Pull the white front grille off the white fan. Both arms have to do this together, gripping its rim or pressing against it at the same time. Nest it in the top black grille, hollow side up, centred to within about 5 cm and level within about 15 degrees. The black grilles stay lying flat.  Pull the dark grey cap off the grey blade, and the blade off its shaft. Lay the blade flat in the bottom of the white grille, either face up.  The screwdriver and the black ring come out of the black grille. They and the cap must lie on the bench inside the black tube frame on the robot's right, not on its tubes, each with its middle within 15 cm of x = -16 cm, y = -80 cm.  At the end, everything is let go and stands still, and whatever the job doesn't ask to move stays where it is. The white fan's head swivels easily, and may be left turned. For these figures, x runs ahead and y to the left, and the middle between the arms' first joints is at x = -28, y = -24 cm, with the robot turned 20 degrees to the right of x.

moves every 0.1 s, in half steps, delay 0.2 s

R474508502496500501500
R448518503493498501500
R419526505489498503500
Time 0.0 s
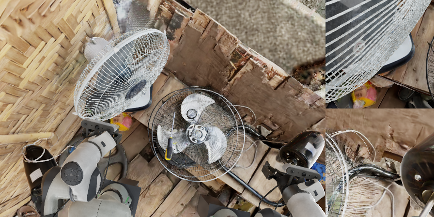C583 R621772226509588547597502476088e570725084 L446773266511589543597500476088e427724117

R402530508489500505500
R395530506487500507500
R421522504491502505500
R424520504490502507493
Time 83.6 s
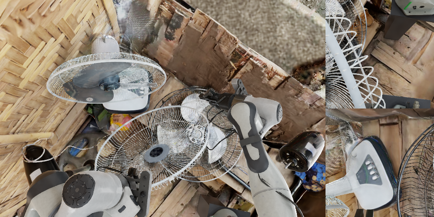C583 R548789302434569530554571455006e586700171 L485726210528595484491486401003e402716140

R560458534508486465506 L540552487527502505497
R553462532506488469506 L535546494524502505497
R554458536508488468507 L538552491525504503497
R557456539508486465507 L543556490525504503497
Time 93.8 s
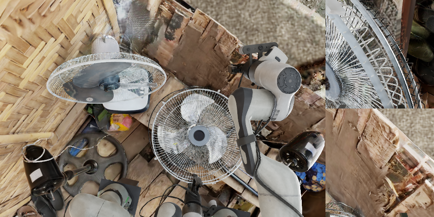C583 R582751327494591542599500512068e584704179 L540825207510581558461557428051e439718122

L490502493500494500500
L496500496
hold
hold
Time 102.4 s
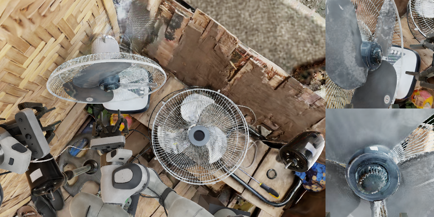C583 R450762283490529595599499510068e557706167 L421697271531585543530534411040e413708144

R495502527501504504500 L510494513
R494502525 L510494513
R494502525 L510494513
R494504525 L510494513
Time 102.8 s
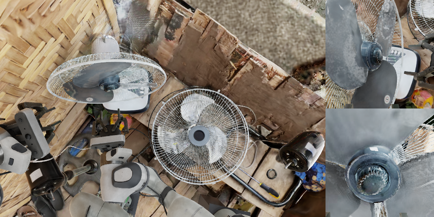C583 R450762284490529595599499510068e557706168 L421697271531585543530534411040e413708144

R494504525 L510494513
R494504525 L510494513
R494504525 L507496510
R494504525 L504496507
R495504524
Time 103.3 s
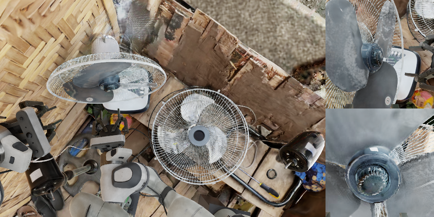C583 R450762284490529595599499510068e556706168 L422697272532585542529534411040e414707145

R497504517
R500502511 L497500497
R501498504 L496500496
R504496499 L496500496
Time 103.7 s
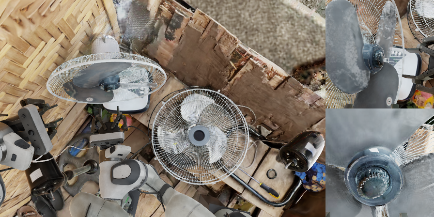C583 R449763287491528595600500509068e555707170 L423696273531585542529534411040e414707146

R506494497 L496500496
R506494497 L497502497
R506496497 L497502497
R507496496 L497502497
R507496496 L497502497
R507496496 L497502497
R507496496 L497502497
R507496496 L497502497
R507496496 L497502497
R504496496 L497502497
R504498496 L497502497
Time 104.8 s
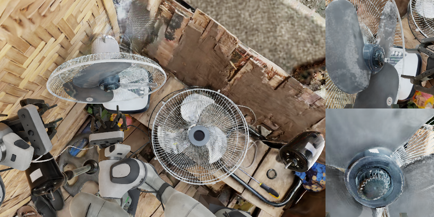C583 R449763288491528596600501509068e554708170 L423696273531585543529534411040e414707146

R504498496 L497502497
R504498496 L499502496
R504498496
R504498496
R503498494 L503502497
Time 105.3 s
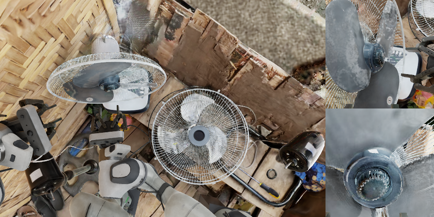C583 R449763288492528596600501509068e554708170 L422696273531585543529534411040e415707146

R503498494 L503502497
R503500511506500500500 L503502497
R504504530511500500500 L503502497
R502512554520502500500 L503502497
R499522568521502502500 L501502499
R493526559516502502500 L501504499
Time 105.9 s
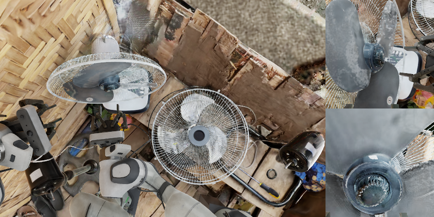C583 R449761289491524597600500509068e554708171 L422696273531585543529534411040e415707146

R486524558511500500500 L500504497
R485514553508500500500 L500504497
R485508548507500502500
R486506544
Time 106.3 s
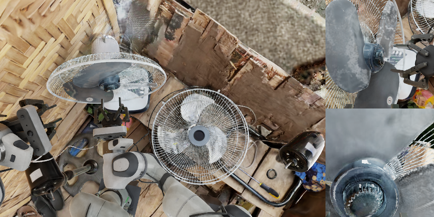C583 R450764297492515598600500508068e551711175 L423696273531585543529534411040e415707146

R486508538
R485508534
R485510531
R487510524
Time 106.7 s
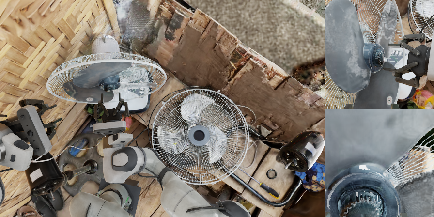C583 R450764302493513599600500507068e549714177 L423696272531585543529534411040e415707146

R487510524
R485510525
R485510525
R484512521
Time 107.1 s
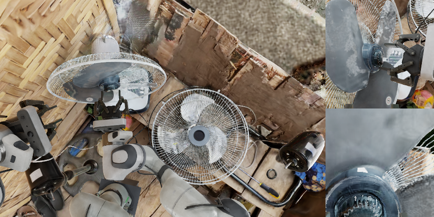C583 R450764305493512599600500507068e548715179 L423697272531585543529534411040e415707145

R486512517 L501498504
R484510512499496499460 L501498504
R486510511499496499460
R487508510499496499460
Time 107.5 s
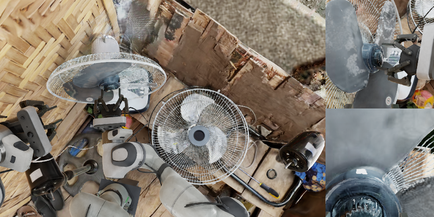C583 R450765307493512599600501507067e548716180 L423697272531585543529534411040e414707145

R487510510499496499460
R494510511499498499460
R494510511499498499460
R494510511499498499460
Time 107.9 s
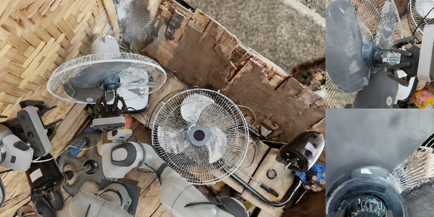C583 R449765306492512599600501508042e548716180 L423696272531585543529534411040e415707145

R494510511
R494510511
R494510511
R494510511
R494510511
R494510511
R494510511
R494510511
R494510511
R494510511
R494510511
R494510511
R494508506
R494508497
R495508486
R498506474
R502506451
R509504425497498497490
R534510414489498497490
R561514408480498497490
R588518413473500498490
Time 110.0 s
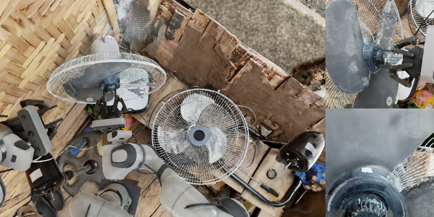C583 R449765305492512599600500508042e548715179 L423697272531585543529534411040e415707145

R582510432476502498490
R592510440475502497490
R596514441472502494490
R603520440469500494490
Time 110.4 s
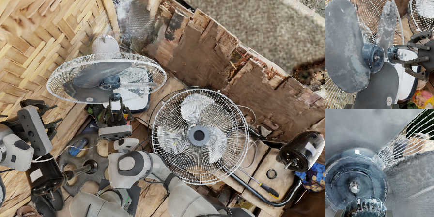C583 R456767295490521597600501510042e555708172 L423697272531585543529534411040e415707145

R587514447475500494490
R590512444475500494490
R595516440473500492490
R600518437470500492490
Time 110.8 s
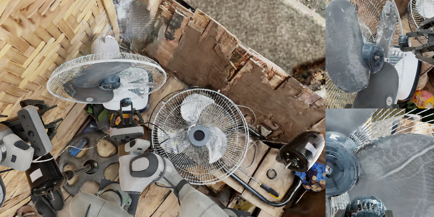C583 R467769290490532594600502510042e564703167 L423697272531585543529534411040e415707145

R585512444475500494490
R589510442475498494490
R592514440473498495490
R599518436470498495490
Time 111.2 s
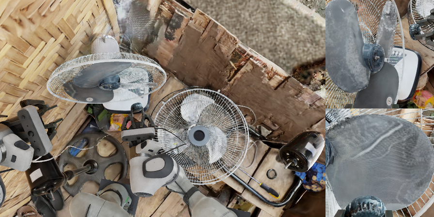C583 R478771285491544590600501510042e571699161 L423697272531585543529534411040e415707145

R585512444476498495490
R585510441476498495490
R588512438476496495490
R593516435473494495490
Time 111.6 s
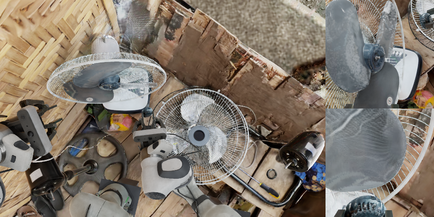C583 R488773281491553584599500510042e577697155 L423696272531585543529534411040e415707145

R579512444477496497490
R580512439479494498490
R582516435477492497490
R588520430475490497490
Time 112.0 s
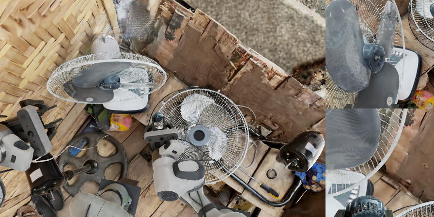C583 R500775275492563577599499511042e585696148 L423696272531585543529534411040e415707145

R573516438479492498490
R572514434479490498490
R571518429479490498490
R578522425476488498490
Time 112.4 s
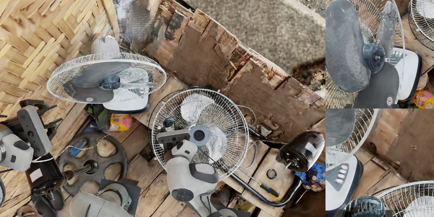C583 R512778270492571570599498514041e592696141 L423696272531585543529534411040e415707145

R565518432480490497490
R568518429479488498490
R569522425477486497490
R575526420476484498490
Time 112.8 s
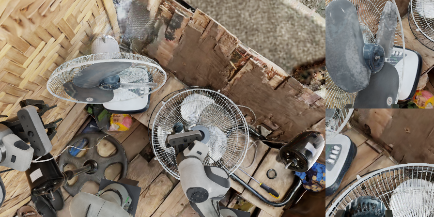C583 R522780265491577564598497518041e600697136 L423696272531585543529534411040e415707145

R561520428480486500490
R560520423480484500490
R560524421477482500490
R567528417476480498490
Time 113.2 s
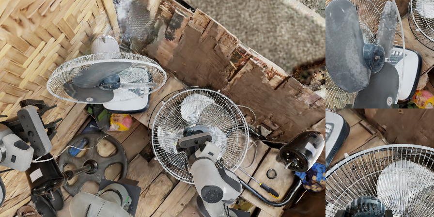C583 R534783259491582557597496522041e609700131 L423696272531585543529534411040e415707145

R551522426480482502490
R550522425480480502490
R550524419480478502490
R557528415477476502490
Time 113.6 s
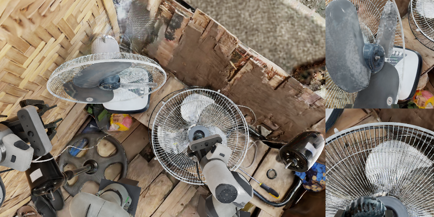C583 R545786253491587549596494528041e618704125 L423696272531585543529534411040e415707145

R541522424482478504490
R543524423483476505490
R545526420482474504490
R554530415480472502490
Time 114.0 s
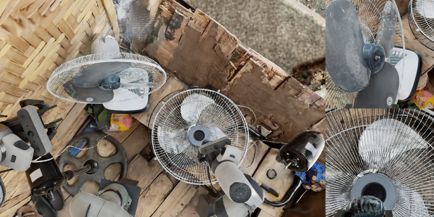C583 R555790247490590542593494535041e625709120 L423696272531585543529534411040e415707145

R543524426483478505490
R541522424484476507490
R544524422484474507490e554576443
R551530418483472505490e552580439
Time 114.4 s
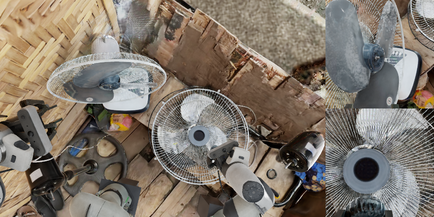C583 R565793240490594534590494544041e632716114 L423696272531585543529534411040e415707145

R535522427487476507490
R537522429487474507490
R544524427487472504490
R552530425486470503490
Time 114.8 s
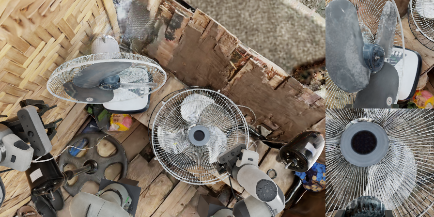C583 R573797233488596526586497551041e636722109 L423696272531585543529534411040e415707145

R539524437489476503490
R541524436491474503490 L511512503497500503500
R544526433490472501490 L523522506497502506500
R552530428489470500490 L534532509496502507500
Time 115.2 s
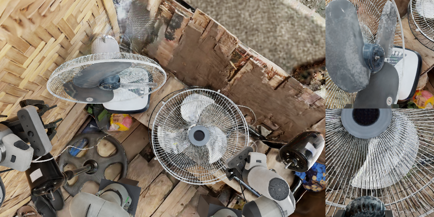C583 R584800226487598517581501559041e638728103 L423696272531585543529534411040e415707146

R538524439491476503490 L535530508496502507500
R538522439494478503490 L545542509496502510500
R541522436496480504490 L553554512495502513500
R548526429494478503490 L563564514497502514500
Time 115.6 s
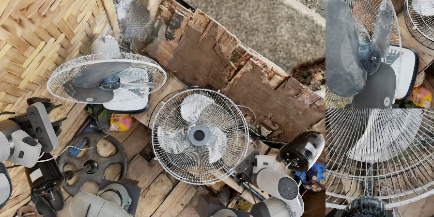C583 R594804219488599509575503566041e638733098 L426699274529587540527533409040e415706147

R534522440497482506490e501576443 L553554515500502511500
R532520438498484507490e494582439 L553556515500502511500
R535518436500486506490 L553560515498502513500
R542518432500488506490 L559564515497502514500
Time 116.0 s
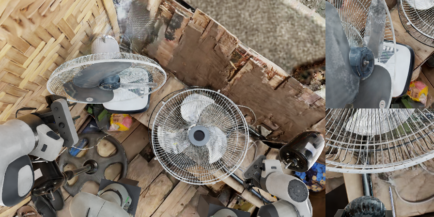C583 R603807212489599505572505569041e636737092 L434705275525590537523531408040e417705147

R528516443503488506490 L549556514498502513500
R529516441504492507490 L551558515498502513500
R532516438506492506490 L552560517498502513500
R541518433506494506490 L559564518498502516500
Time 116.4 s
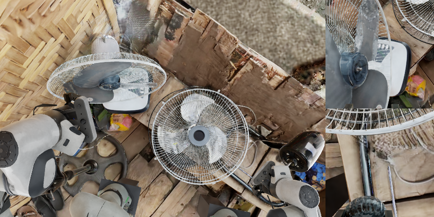C583 R614809204489599502572506570041e632745084 L443713277519592533519530406040e419704148

R525514445506492506490 L548556515500502511500
R527514447506494506490e437554446 L551558515498502513500
R529516447506492506490e432546452 L552560517498502513500
R538520441504494504490 L556564518497502514500
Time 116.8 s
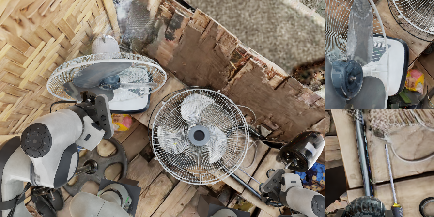C583 R623811197489599502573507568041e625750077 L450719279514594531516529406040e420703149

R526518450504494504490 L546556517498502513500
R531520454504496504490 L548558518498502513500
R536522457504496504490e445524475 L551560518498502513500
R545524457504498504490e448518478 L556566518497504514500
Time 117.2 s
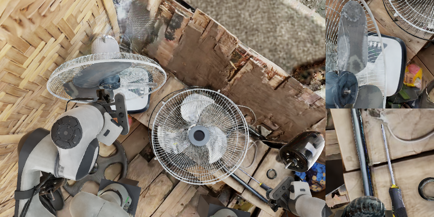C583 R632813189489599503575507566041e615752071 L458726281508596528512527405040e423702152

R532520467504498504490 L545556515497502511500
R539528477506502503490 L545558521497502511500
R544538485504506502490 L546560525497502514500
R554548490504510502490 L550566529495504515500
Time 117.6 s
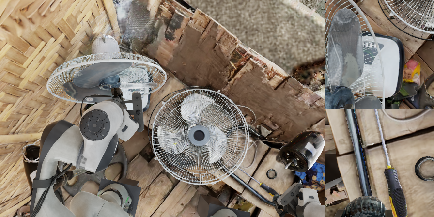C583 R641816182489599504578506563041e608754068 L467733283502597526508526404040e426700156

R538540494503506503490 L541556525497502511500
R535548505503512503490e507476510 L535550542497502514505
R535556516503518500490 L524544557495502515505
R539568523501524499490 L524540571494504517505
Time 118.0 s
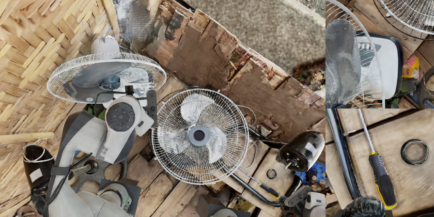C583 R651822180490599508583504556041e606755067 L475742287495597523504523403040e430698163

R521552519497518500490 L519528560495502513500
R516554529497520500490 L510520565496502510500
R522556540499522499490 L500512566497502508500
R526566550499526499490 L492506569497502508500
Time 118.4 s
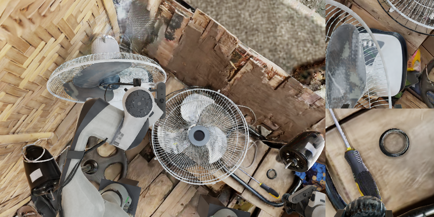C583 R659831181493599511590502544041e608753069 L479747294488597521501521402045e435696172

R522578549499524501490 L487504562497502506500
R519584546499520501490 L485504553496502504500
R512572538499514501490 L481504541
R502568531499508501490 L481504526
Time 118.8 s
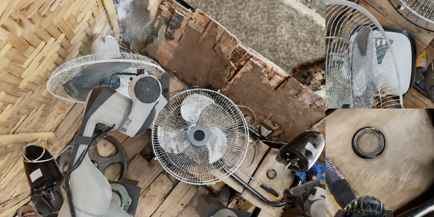C583 R665839185496599513595499532041e615751072 L480748302485597521500521402045e439696179

R495562524 L481502515
R488554520 L481502507
R483548517 L482502504
R481540515 L480502502
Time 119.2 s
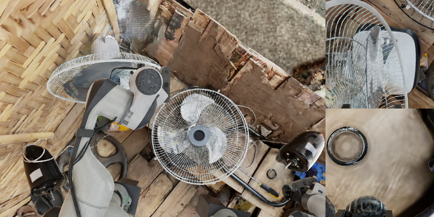C583 R669851189498599513597499525041e624751076 L480748307485597520500520402045e441696184

R480532517 L480504502
R478524515 L480504502
R477520517 L480504502
R477518517 L480504502
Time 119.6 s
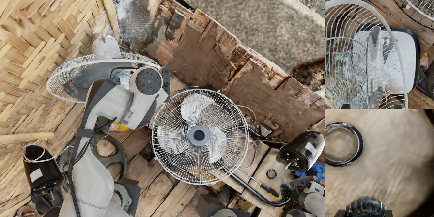C583 R670858189498599512597499524041e627753077 L480748307485597520500520402045e441696184

R477520517 L482504504
R477520517 L483504502
R477518517 L489504503
R477510517 L494504500
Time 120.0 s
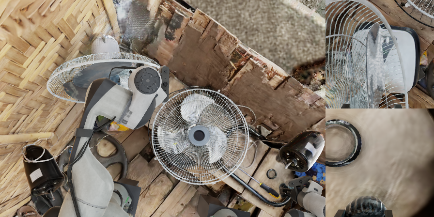C583 R670861189498599512597499524041e629753077 L479748307484597519499520402045e441696184

R476504518 L497504500
R476500518 L497504500
R476500518 L497504500
R474500516 L497504500
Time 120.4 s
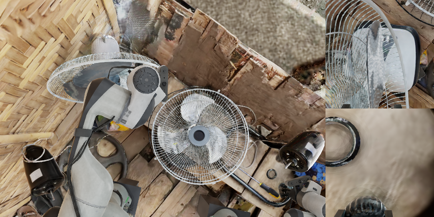C583 R670862189498599512597499524041e629754078 L478748307484597519499519402045e441696184

R474500516 L497504500
R476500515 L497504500
R479500512 L497504500
R479500509
R479500509 L503502497
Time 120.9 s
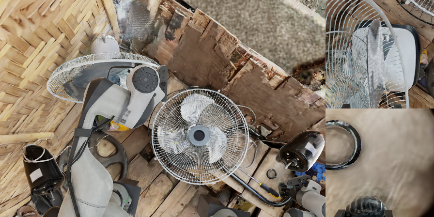C583 R670862190498599512597499525041e630754078 L477748307484597519499519402045e441696184

R479500509 L506502497
R479500509 L506502497
R479500509 L503502497
R479500509
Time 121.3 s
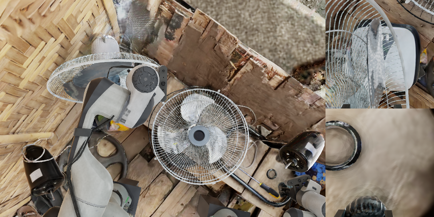C583 R670862190498599512597499525041e630754078 L477748308484597519498519402045e441696184

R480500508
R484500507
R491500503 L503502497
L503502497
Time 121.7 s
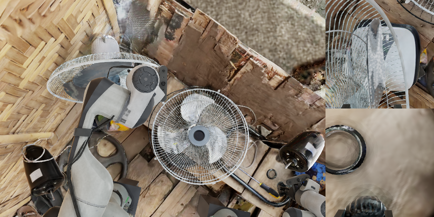C583 R668862191497599512597500525041e631754079 L477748308484597519499519402045e441696184

L503502497
hold
hold
R500500497500500500521
R500500497500500500521
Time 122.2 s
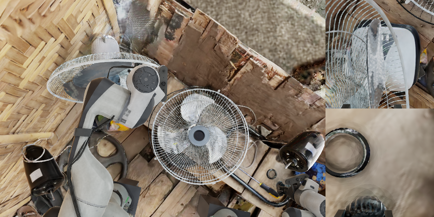C583 R667862191497599512597500526041e631754079 L477748307484597519498519402045e441696184

R500500497500500500521
R500500497500500500513
hold
hold
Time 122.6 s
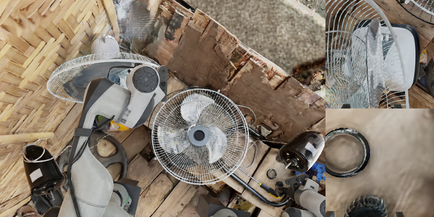C583 R667862191497599512597500526062e631754079 L477748307484597519498519402045e441696184

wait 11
R499484501 L497510508
R499468501 L495524515
R497442500 L493538518
R493420496 L491550520
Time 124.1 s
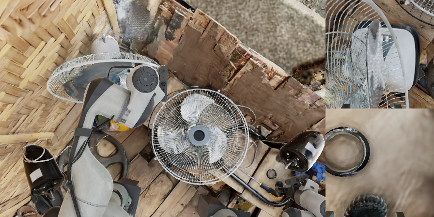C583 R667862191497599512597500525062e630753078 L478749308484597519499519402045e441696184

R483408488 L491550517
R475402483 L493548515
R474422481496496504500 L494536514
R468424481497496503500 L495528513
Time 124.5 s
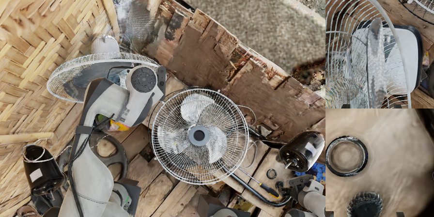C583 R667851192499599513597498524062e626751077 L476755309485597519499519402045e441696184

R465426481498496504500 L497520514
R464424482500496506500 L497518514
R473440487500496506500 L497514514
R476444490501496504500 L498510513
